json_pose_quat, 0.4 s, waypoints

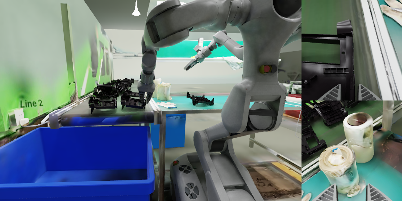R 702 76 272, 40 63 -66, 76 -63 -15, 39. L 325 482 55, 60 3 -80, -9 -99 -10, 20. Camera -617 553 242, 98 -11 -19, -12 -99 0
{"right": {"position": [0.702, 0.076, 0.272], "rotation": [0.234, -0.839, -0.357, -0.338], "gripper": 0.039}, "left": {"position": [0.325, 0.482, 0.055], "rotation": [0.035, -0.947, 0.059, -0.314], "gripper": 0.020}}

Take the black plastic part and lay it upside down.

{"right": {"position": [0.671, 0.074, 0.256], "rotation": [0.244, -0.802, -0.398, -0.374], "gripper": 0.040}, "left": {"position": [0.329, 0.484, 0.056], "rotation": [0.038, -0.946, 0.062, -0.315], "gripper": 0.000}}
